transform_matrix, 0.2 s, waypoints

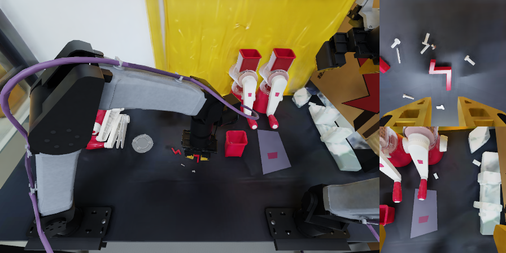R 276 -360 299, 43 -1 -90, -3 -100 0, 93. L 185 -26 37, -1 3 -100, -12 -99 -3, 19. Camera -88 1 526, 63 -1 -78, 0 -100 1
right matrix: 0.902 -0.034 0.431 0.276 -0.030 -0.999 -0.015 -0.360 0.431 0.000 -0.902 0.299; gripper: 0.093
left matrix: 0.993 -0.121 -0.012 0.185 -0.121 -0.992 0.028 -0.026 -0.015 -0.026 -1.000 0.037; gripper: 0.019

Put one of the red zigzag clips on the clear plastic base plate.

left matrix: 0.992 -0.125 0.000 0.186 -0.125 -0.992 0.007 -0.030 -0.001 -0.007 -1.000 0.025; gripper: 0.018
